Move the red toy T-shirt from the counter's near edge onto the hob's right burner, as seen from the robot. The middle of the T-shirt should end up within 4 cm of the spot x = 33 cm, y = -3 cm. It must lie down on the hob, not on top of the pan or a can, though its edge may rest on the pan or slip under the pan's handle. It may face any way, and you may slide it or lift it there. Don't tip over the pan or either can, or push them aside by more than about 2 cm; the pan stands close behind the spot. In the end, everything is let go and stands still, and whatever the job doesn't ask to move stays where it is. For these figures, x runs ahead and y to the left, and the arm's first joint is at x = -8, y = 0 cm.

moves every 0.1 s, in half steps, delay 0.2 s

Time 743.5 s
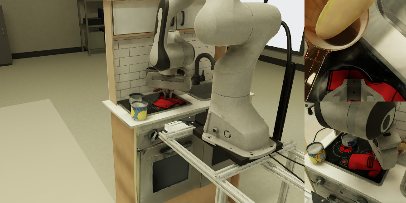C523 R516618539500600503596501473000e534468496

R503504516501504498500
R504504512
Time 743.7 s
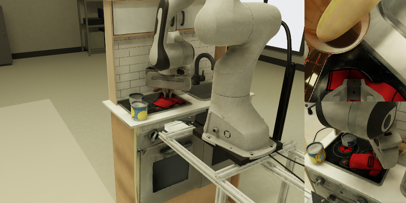C523 R516618539500600504596501473000e534468496

R501506504
R500506500
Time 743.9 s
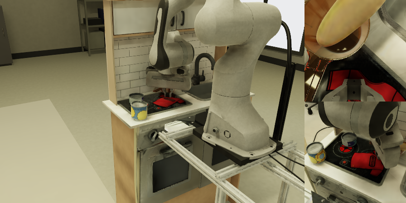C523 R517618541501600504596500471000e534469497

R500504500
R500504500
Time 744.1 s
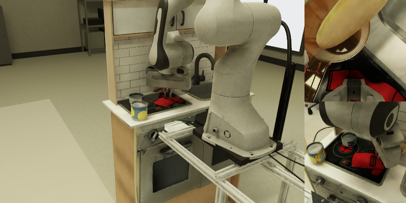C523 R517618541501600504596500471000e534469497

R500504500
R500504500
R500504500
R500504500
R504462489500500500540
R508418477500500500540
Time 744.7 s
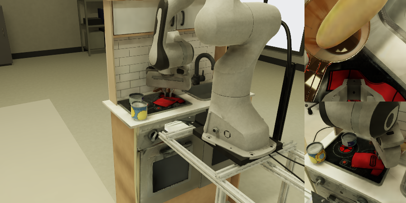C523 R517618541501600504596500471000e534468496

R511386464500500500540
R511390457500500500540
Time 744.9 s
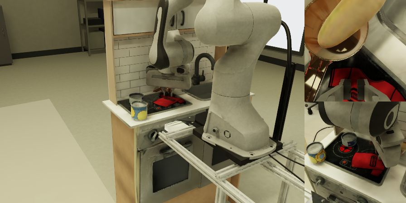C523 R517611540501600504596500471030e537463490

R510406455500500500531
R508406454500500500517
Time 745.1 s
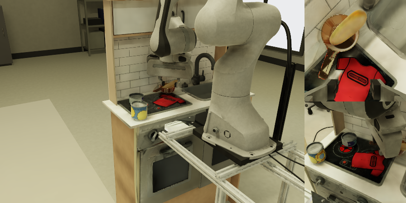C523 R518602537501600504596501471054e540456482

R506442472
R503484491
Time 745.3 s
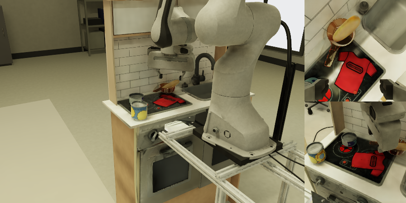C523 R519592532501600504596501471077e545450471

R503514503
R501506504
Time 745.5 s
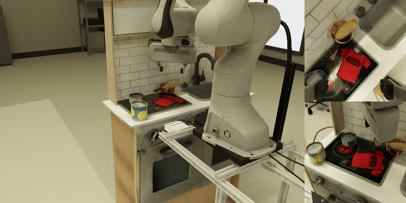C523 R519586529501600504596501471078e549447463

R499494502
R501496498
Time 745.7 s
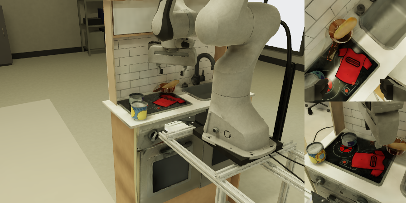C523 R519588530501600504596501471078e548447465

hold
hold
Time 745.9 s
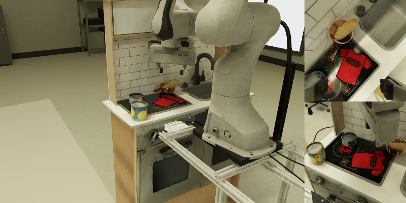C523 R519587530501600504596501471078e548447464

hold
hold
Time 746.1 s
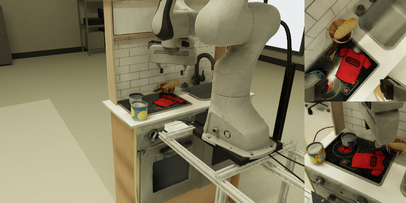C523 R519588530501600504596500471078e548447464

hold
hold
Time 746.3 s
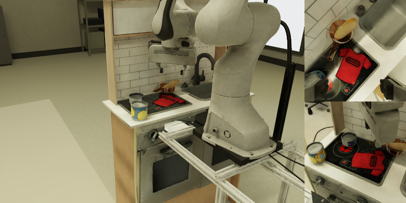C523 R519587530501600504596501471078e548447464

hold
hold
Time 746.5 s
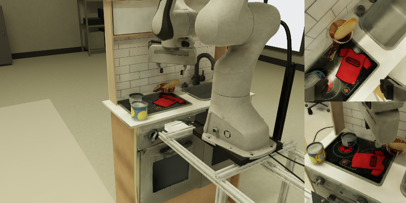C523 R519587530501600504596501471078e548447464

hold
hold
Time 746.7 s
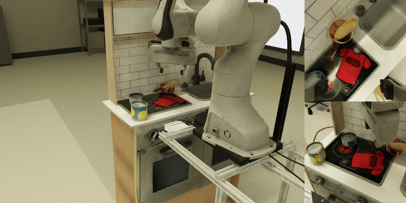C523 R519587530501600504596501471078e548447464

hold
hold
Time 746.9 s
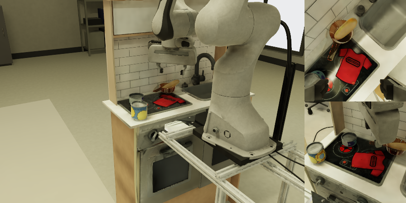C523 R519587530501600504596501471078e548447464

hold
hold
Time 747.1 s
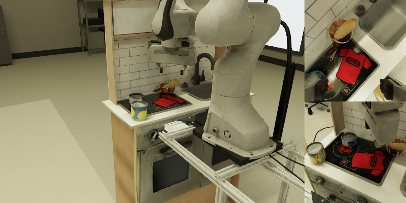C523 R519587530501600504596501471078e548447464

hold
hold
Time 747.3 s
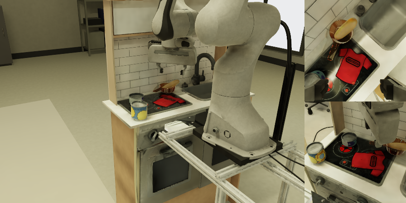C523 R519587530501600504596501471078e548447464

done
